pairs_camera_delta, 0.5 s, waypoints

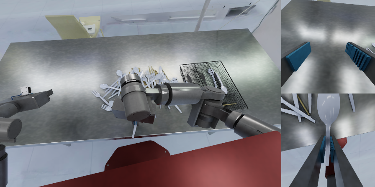R -20 126 584, 1 51 86, 99 14 -10, 9. L -461 3 619, -15 -27 95, 97 -20 10, 74. Base. Head -11 60. Camera 657, -1 -51 -86

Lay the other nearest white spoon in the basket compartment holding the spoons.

R: position x=+173 y=-79 z=+46 rotation rx=-0.7 ry=-2.4 rz=-4.6 grip=-9 | L: position x=+0 y=+0 z=+0 rotation rx=-0.1 ry=-0.1 rz=+0.0 | base forward=+0 left=+0 turn_left=+0.0 | head pan=+0.1 tilt=-0.1
